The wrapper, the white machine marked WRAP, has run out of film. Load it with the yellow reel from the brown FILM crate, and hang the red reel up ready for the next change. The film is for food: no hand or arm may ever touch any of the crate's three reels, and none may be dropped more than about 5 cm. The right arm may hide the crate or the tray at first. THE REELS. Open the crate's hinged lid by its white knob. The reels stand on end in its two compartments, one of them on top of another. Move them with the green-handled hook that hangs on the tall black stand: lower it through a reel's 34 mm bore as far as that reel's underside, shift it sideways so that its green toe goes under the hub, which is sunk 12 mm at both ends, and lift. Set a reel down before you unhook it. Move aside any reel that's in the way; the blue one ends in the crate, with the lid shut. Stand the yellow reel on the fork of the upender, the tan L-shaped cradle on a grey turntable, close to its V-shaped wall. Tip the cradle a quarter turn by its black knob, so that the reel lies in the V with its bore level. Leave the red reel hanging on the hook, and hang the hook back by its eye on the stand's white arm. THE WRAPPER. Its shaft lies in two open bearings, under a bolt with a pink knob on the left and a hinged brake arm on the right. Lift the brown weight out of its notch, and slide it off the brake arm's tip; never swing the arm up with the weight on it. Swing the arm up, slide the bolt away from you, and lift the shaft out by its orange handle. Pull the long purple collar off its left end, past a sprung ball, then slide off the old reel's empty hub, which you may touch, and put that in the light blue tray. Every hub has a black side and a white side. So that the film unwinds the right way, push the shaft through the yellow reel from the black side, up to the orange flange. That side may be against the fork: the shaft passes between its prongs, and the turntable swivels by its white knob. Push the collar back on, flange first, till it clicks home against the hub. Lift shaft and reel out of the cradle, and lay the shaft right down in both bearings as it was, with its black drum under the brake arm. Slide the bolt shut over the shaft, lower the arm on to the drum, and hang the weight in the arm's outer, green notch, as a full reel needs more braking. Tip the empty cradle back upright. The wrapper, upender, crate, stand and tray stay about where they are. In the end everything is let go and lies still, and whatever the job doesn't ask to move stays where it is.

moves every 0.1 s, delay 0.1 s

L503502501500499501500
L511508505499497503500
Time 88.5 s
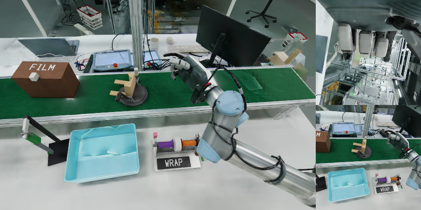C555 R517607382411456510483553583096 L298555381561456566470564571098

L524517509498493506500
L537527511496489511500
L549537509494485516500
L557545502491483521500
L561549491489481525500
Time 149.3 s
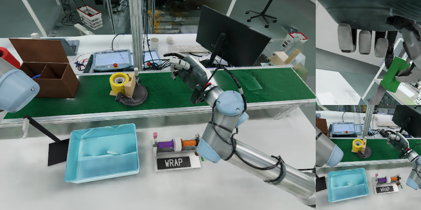C555 R517607382411456510483553583096 L355566366520548585403502522021

L501491492501496502490
L501495496
L501498498
hold
hold
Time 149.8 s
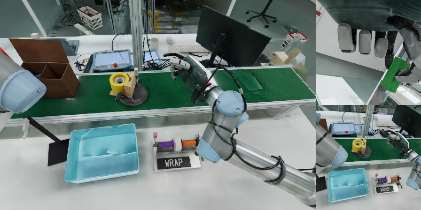C555 R517607382411456510483553583096 L355563364515548586402499518021

L501502499
L500509495498499498490
L500519490497497496490
L499531482495495494490
L498544474494493492490
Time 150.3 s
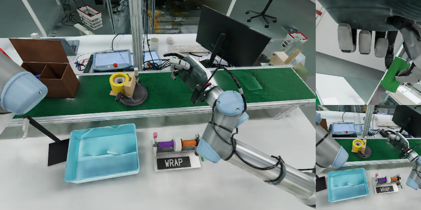C555 R517607382411456510483553583096 L355565363515548586401501517021

L497553466493491491490
L496559459492488491490
L495561452492486492490
L493559446492484493490
L492554442493483495490
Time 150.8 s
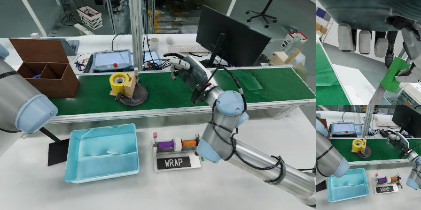C555 R517607382411456510483553583096 L354580353511554584401510506021

L491547440494482498490
L491539440496483500490
L491529442497483503490
L493520446499485506490
L494511452500486509490
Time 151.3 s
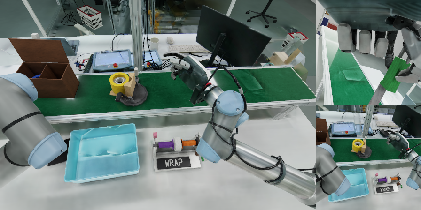C555 R517607382411456510483553583096 L352594335497558581402513487021

L497503458501488511490
L499496465502491512490
L502492472503493513490
L504489478504496512490
L505489483504497511490
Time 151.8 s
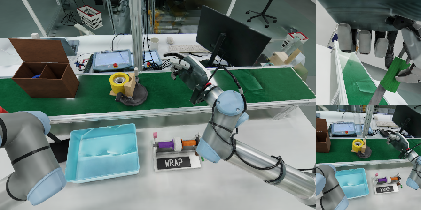C555 R517607382411456510483553583096 L351595323481556581403502476021

L506490488503499510490
L505492492503499507490
L503495495502499505490
L501497497
L500498497
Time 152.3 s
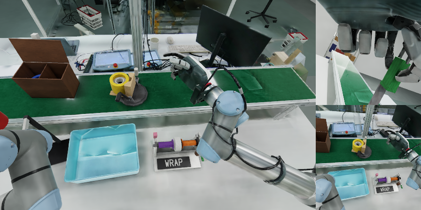C555 R517607382411456510483553583096 L353593320475551582403494474021

L499499498
L499500498
L498500499
hold
hold
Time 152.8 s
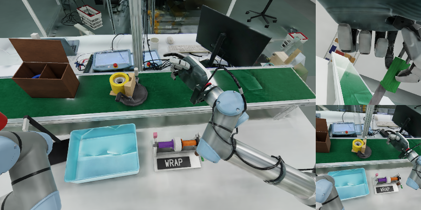C555 R517607382411456510483553583096 L353592319474550582404493474021

hold
L507512498499500498490
L525542492499497496490
L549580478499494494490
L572612457500490494490
L563596460500491496490
L569600441502490498490
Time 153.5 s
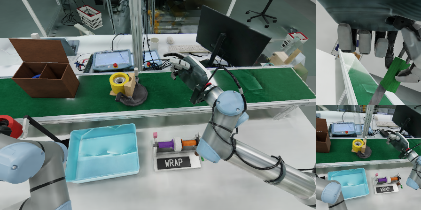C555 R517607382411456510483553583096 L362608315473552581405497469021

L565589431503491501490
L550567443503493502490
L540551449503495502490
L525531466502497502490
L516518478
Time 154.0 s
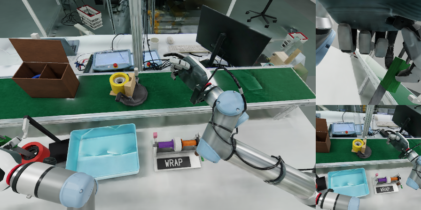C555 R517607382411456510483553583096 L379632298466551579408498461021

L509510488
L505505494
L503502497
L502501499
hold
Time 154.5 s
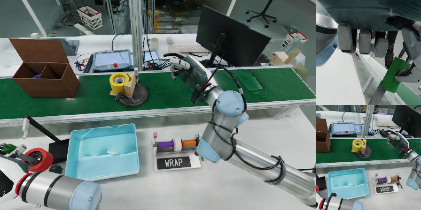C555 R517607382411456510483553583096 L382636294464550579408497460021

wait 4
L503504503
L506509505
L509514507
L510517508
L509515507
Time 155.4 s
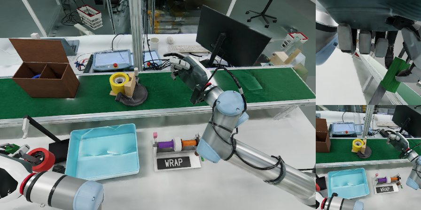C555 R517607382411456510483553583096 L384638295464550579408497460021

L509516507
L510516507499500501490
L510518508
L511519509
L509516507
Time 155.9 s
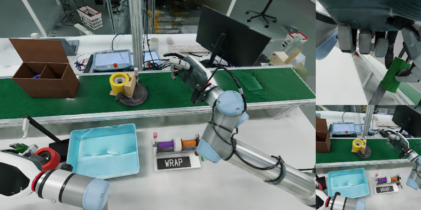C555 R517607382411456510483553583096 L387643297464550579408497460021

L505511509
L501507511
L497504515
L495502519
L493501521
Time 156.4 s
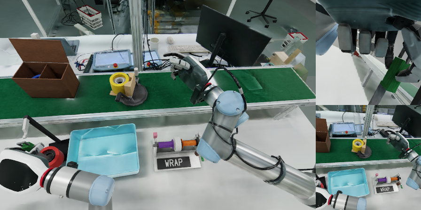C555 R517607382411456510483553583096 L388646300464550579408496460021

L493501523
L492501523
L492501524
L494501518
L495503513
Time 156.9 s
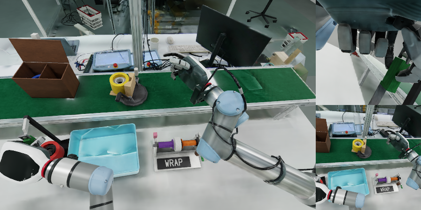C555 R517607382411456510483553583096 L386646307464550579408496460021

L496505509
L497505505
L498506503
L499504502
L499503501
